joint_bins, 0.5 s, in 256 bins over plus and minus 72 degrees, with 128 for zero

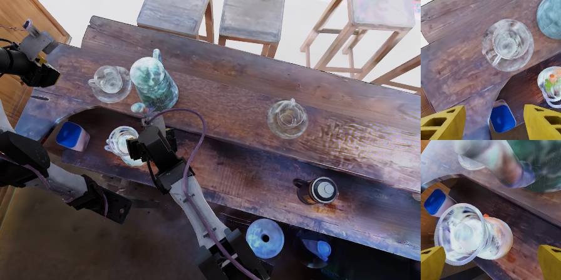R joints 58 97 60 -6 -4 23, 232 155 273, 33 66 -67, 67 -67 -33, 80. L joints 48 100 101 -80 22 62, 283 460 375, 40 -13 -91, -29 -96 0, 51. Camera 117 -99 1121, 21 9 -97, 40 -91 0

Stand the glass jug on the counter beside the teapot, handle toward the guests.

113 151 96 204 87 96 253 128 128 128 128 128 128 139
